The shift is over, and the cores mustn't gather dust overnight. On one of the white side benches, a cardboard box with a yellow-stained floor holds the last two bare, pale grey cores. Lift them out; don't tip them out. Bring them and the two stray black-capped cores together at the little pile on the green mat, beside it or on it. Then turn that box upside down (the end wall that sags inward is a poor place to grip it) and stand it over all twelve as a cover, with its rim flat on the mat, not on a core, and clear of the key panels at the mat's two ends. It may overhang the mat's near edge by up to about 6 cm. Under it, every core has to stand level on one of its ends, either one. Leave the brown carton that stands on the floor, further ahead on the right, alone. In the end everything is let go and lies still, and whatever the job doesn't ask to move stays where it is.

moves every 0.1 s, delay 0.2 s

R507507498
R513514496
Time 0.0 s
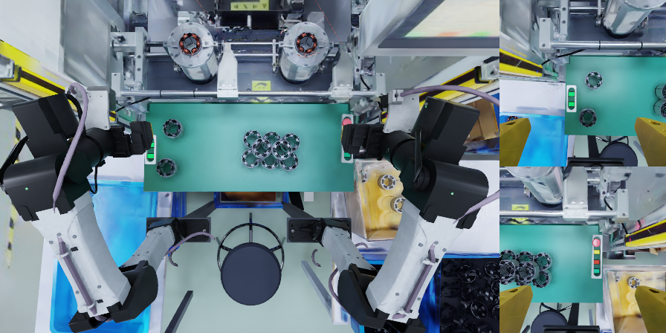C587 R565644280499589547600500502094 L428646281499589546600500502094

R519522492
R520524490502497502500
R520524488502496502500
R519525489503495502500
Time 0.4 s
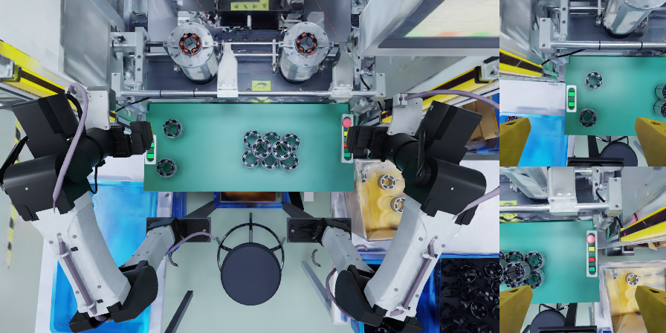C587 R572651278501590544600500497094 L428646281499589546600500502094

R518526491503494502500
R518526490503494502500
R517525491504494502500
R517525491504494501500
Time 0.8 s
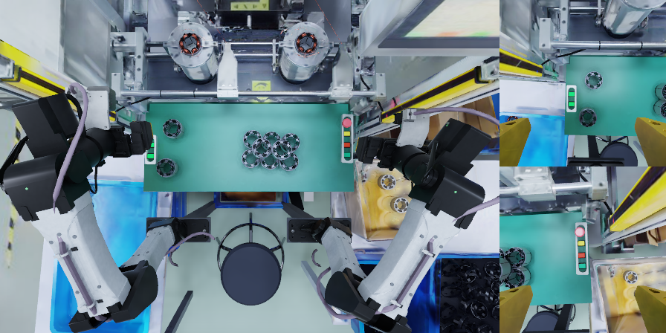C587 R582662274500590544600502496094 L428646281499589546600500502094

R517525492505493501500
R517526492505494501500
R517527492505494501500
R517528493504494502500
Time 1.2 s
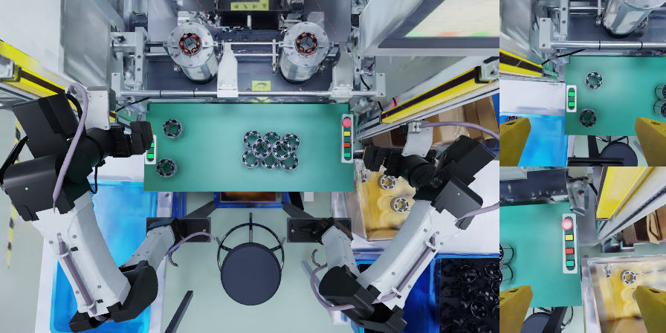C587 R590672270499589546600503496094 L428646281499589546600500502094

R517529494504494502500
R517531494504494502500
R517532493504494502500
R517531493504495502500
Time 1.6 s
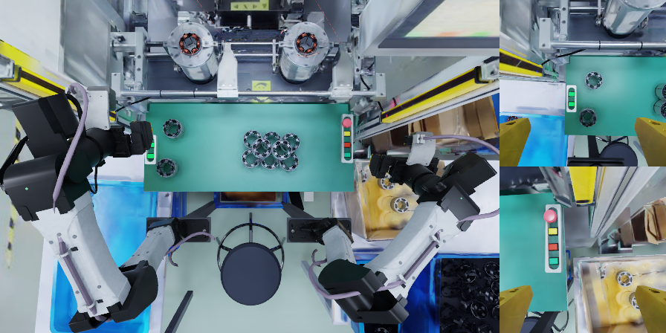C587 R598682266498588548600504497094 L428646281499589546600500502094

R517532494505495502500
R516531494505495502500
R516532493505495502500 L501508496500498500500
R516531493505495502500 L502516492500496500500
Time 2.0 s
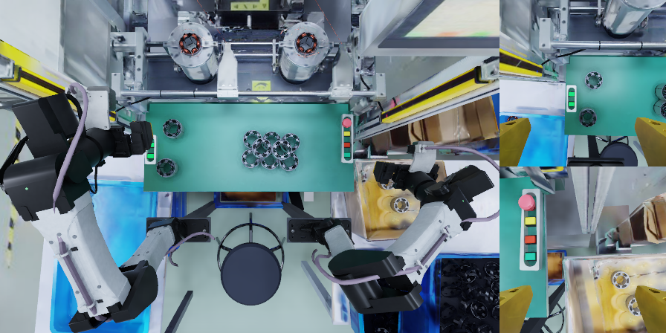C587 R606693263498587549600504498094 L428646281499589546600500502094

R516532492505496502500 L502523488501494501500
R516532493506496502500 L503523485503492501500
R515532492506496501500 L503525482504490501500
R514532493506496501500 L502527482503489501500
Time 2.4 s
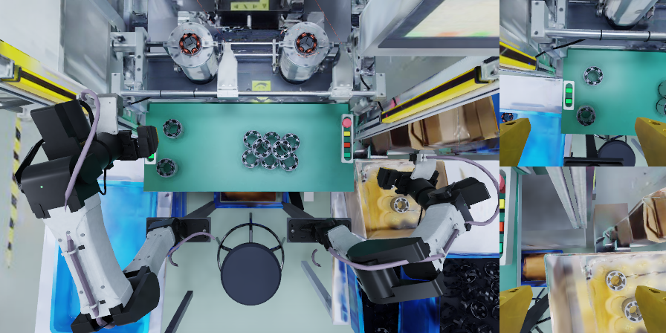C587 R614704259497586551600505498094 L430655278498590544600499505094

R513532492506496501500 L501528483503489501500
R514532492506496501500 L500528484503489502500
R513533492506497501500 L499529484503489502500
R514532493507497501500 L499529484503489501500
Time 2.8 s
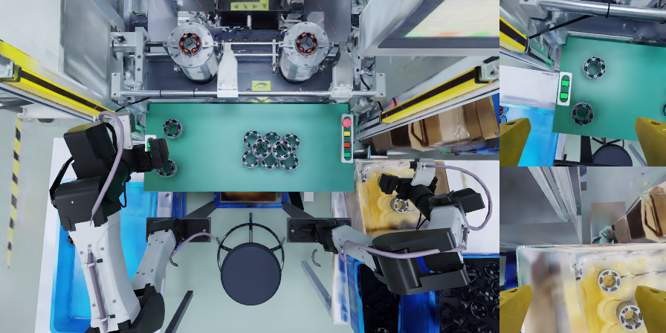C587 R620716255497584554600504499094 L431666272495589545599500513094

R514532493507497500500 L498529485503489501500
R515531493507497500500 L499529485504489501500
R517530495507498498500 L499530486504489502500
R521528496508498497500 L498530487504489502500
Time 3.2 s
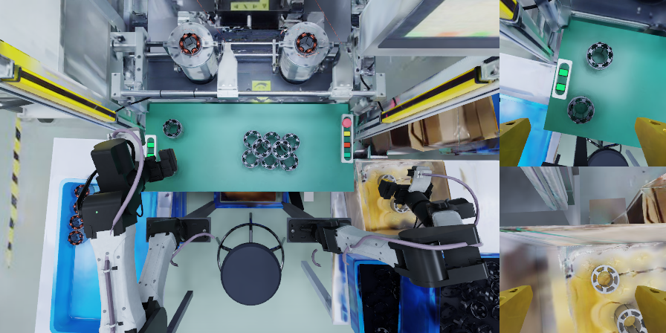C587 R624727251496583556600506499094 L432676267491589545598500520094

R516516500507498498500 L496518492503491501500
R514515500507498498500 L495516494503492501500
R515514501507498497500 L496515497504493501500
R515516500507499497500 L497518495503494501500
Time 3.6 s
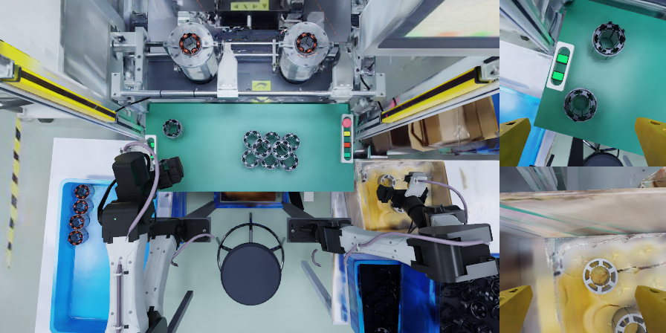C587 R629738248496581558600505499094 L433687262487588546596500527094

R510511501506499498500 L497511497502495502500
R508508504505499498500 L496508500503496502500
R508507505505499498500 L496506503503496502500
R507508505505499499500 L496508502502497502500
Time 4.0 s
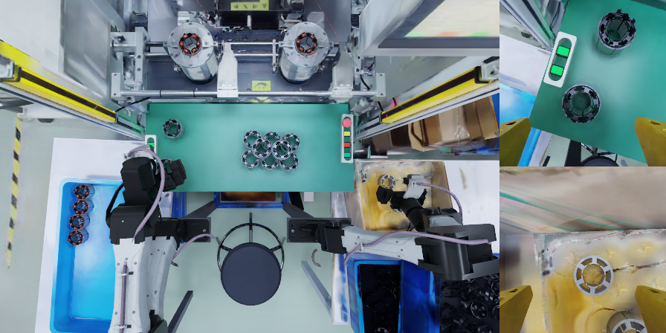C587 R631743247497580560600504499094 L433692261486588546595499530094

R505508505504499499500 L496506502502497501500
R506507505504499499500 L496506502502498501500
R506506505504499499500 L497506502503498501500
R506507505504499499500 L497506502503498501500
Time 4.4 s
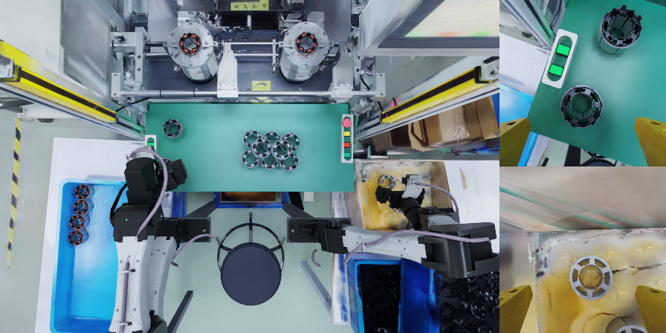C587 R632746247498580560600503500094 L433696261485587546595499532094

R505506505505499499500 L497504502502498501500
R505503504504499499500 L497501503502498501500
R504500504504499499500 L497498503502498501500
R505498504504500499500 L497498502502498501500
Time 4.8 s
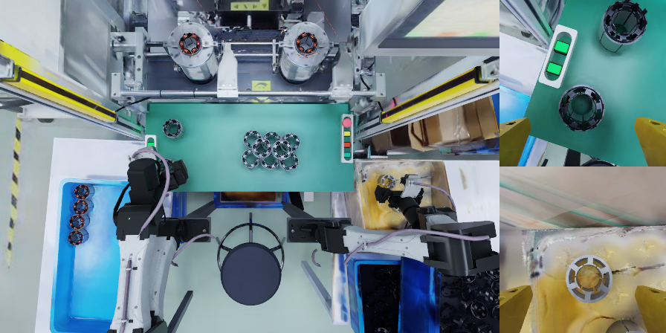C587 R632749247498579561600503500094 L433698261485587547595499532094

R505498504504500499500 L497498502
R504498504504500499500 L497498502
R504498504504500499500 L497498502
R503498503504500500500 L498499501
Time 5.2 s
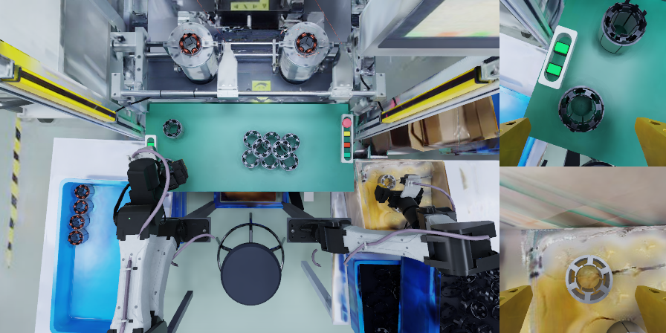C587 R633749247498579561600503500094 L433698261485587547595499532094

R502499502 L498499501
hold
hold
hold
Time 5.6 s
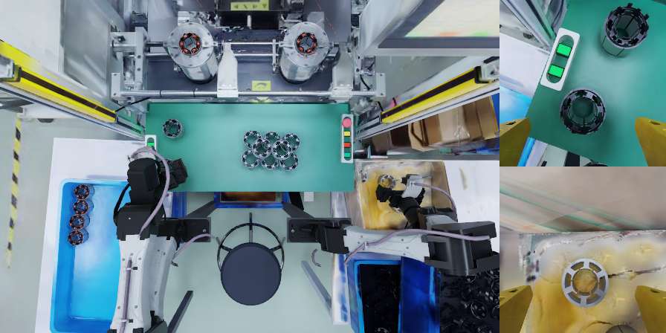C587 R634749248499577564600502500094 L432698261484586548594499533094

hold
hold
R500515504 L499514502
R500529508 L498529505
R498529508 L499530501
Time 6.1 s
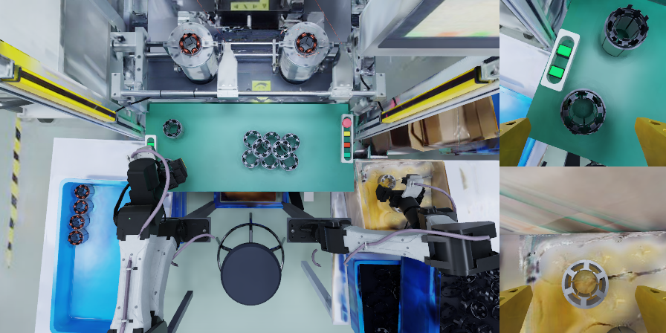C587 R635749248499577564600501500094 L432698263483585550594499533094

R495528508 L499533498495501500500
R498526511 L499531502
R500523510 L499528501497501500500
R496518508 L500523497496501500500
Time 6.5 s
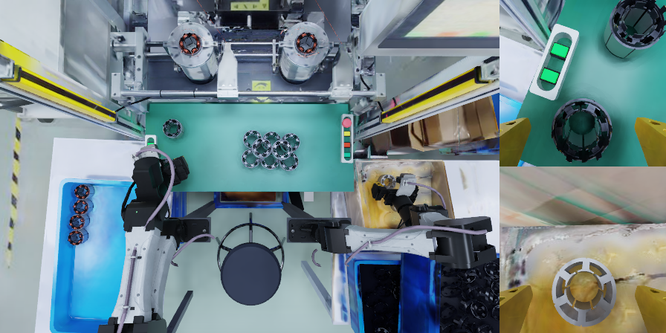C587 R635760250500576564600500500094 L431708265483584551594499534094

R497509505 L500511498497502500500
R500503504 L500506498
R500501503499500501495 L501503499498502500495
R499501503499500500495 L502503499499502500495
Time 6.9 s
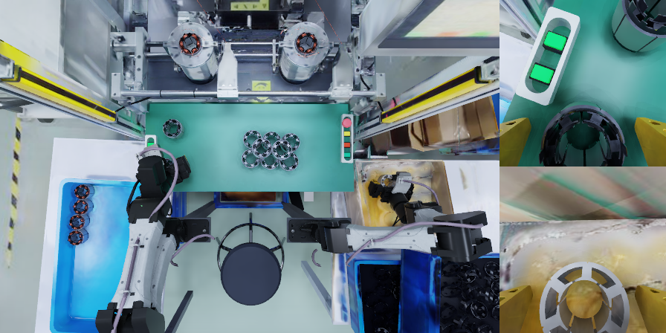C587 R634764251499576564600502500094 L431713264482586548594500535094

R498501503499500501490 L502503499499502500490
R496502503499500501490 L502503499499502500490
R496502502499500501490 L502502499499502500490
R497502501499500501490 L501501499499501500490
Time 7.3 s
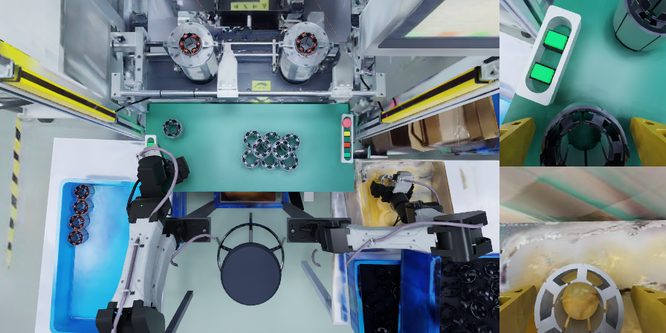C587 R635764252499576565600501500084 L431714264482586548594500535083

R498502499499501501490 L501501500499501500490
R498502499499501501490 L501501500499501500490
R498497499499500501490 L501495500500501499490
R497492499499500501490 L501489500501500499490
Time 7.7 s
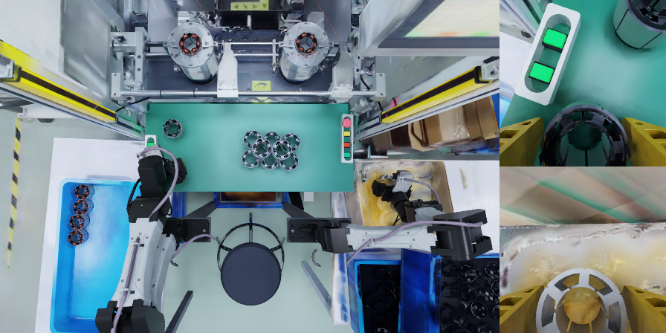C587 R635764252499576564600502500069 L431714264482586548594500534068

R498479499499500500490 L500482500500500500490
R500466500499500499490 L497472503501499501490
R495448504499499498495 L504461508503500501495
R498433510500498495495 L510451514507502501495
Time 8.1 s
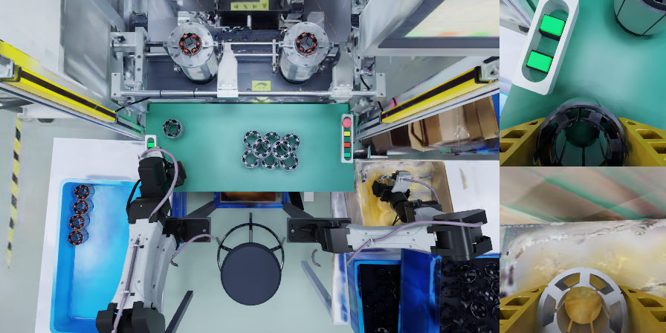C587 R630763251495578562600507499060 L432714260484590541595501533059

R496431514500497493495 L508456518509501501495
R493439515500497494505 L502467517509498501505
R488448513499498496500 L497479512507496501500
R492463509500499497500 L497482510506496501500
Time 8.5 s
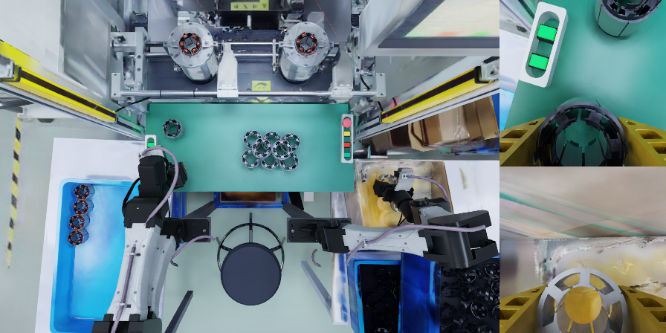C587 R626746254494581559600506503060 L435706261486589543596501528059

R491463509500499496500 L497482510506496501500
R487461510499499497500 L497482510506497501500
R481455513499498496500 L497484509505497501500
R491462512501499495500 L498489506503498500500
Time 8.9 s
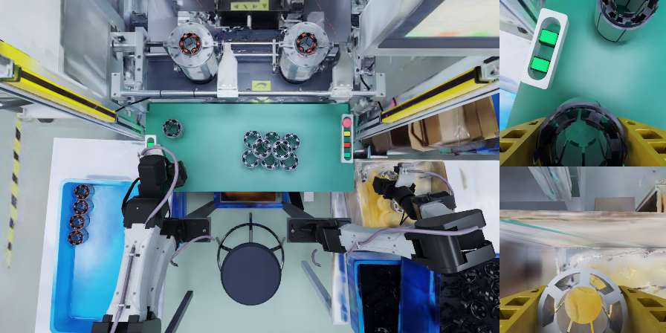C587 R620739255492583556600507504060 L435705262486589544595501530059

R490464512501500496500 L499495502
R483465511500500497500
R478462514500499497500
R486466513501499496500
